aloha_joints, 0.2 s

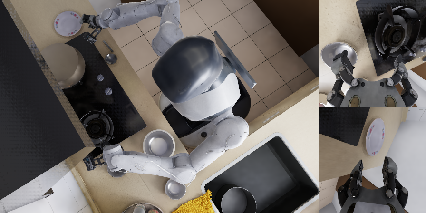R joints 43 44 -38 -105 -97 -24 34, 257 -730 279, 52 -63 -58, 38 -45 81, 58. L joints 25 -83 -42 -72 36 31 -80, 529 -16 300, 24 -33 -91, -24 -93 28, 121. Camera 299 158 1574, -11 -16 -98, -84 54 0
[0.445, -1.449, -0.735, -1.248, 0.622, 0.548, -1.397, 1.00, 0.742, 0.775, -0.667, -1.834, -1.696, -0.412, 0.592, 0.48]

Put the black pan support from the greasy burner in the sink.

[0.314, -1.614, -0.549, -1.044, 0.683, 0.640, -1.391, 1.00, 0.742, 0.775, -0.667, -1.834, -1.696, -0.412, 0.592, 0.48]
